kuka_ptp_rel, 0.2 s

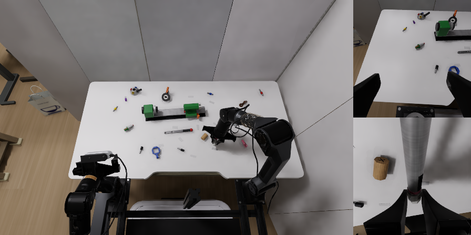R joints 23 105 -52 11 49 36, 230 -167 55, -19 11 -98, -36 -93 -4, 21. L joints -2 0 -28 4 71 -6, 89 320 245, 77 4 -64, 7 -100 2, 100. Camera -126 32 1012, 46 0 -89, 0 -100 0

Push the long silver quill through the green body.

R: PTP_REL {A1 2.08, A2 -0.19, A3 -1.86, A4 -9.58, A5 -0.31, A6 -2.38}
R: GRIP(0.0)
